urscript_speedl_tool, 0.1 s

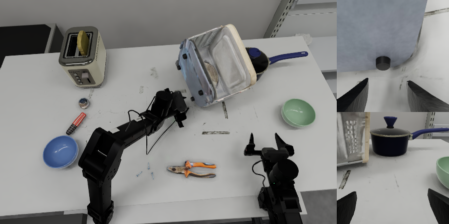R 362 780 303, 6 17 98, 100 -5 -5, 88. L 58 795 463, 66 49 57, 36 47 -81, 44. Camera 857, -2 88 47, 100 2 0

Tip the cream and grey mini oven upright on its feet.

speedl(in_tool([0.000, 0.000, 0.000, 0.00, 0.00, 0.00]), a=5) # right
rq_move(0) # right
speedl(in_tool([0.029, -0.025, 0.049, 0.00, 0.00, 0.00]), a=5) # left
rq_move(130) # left
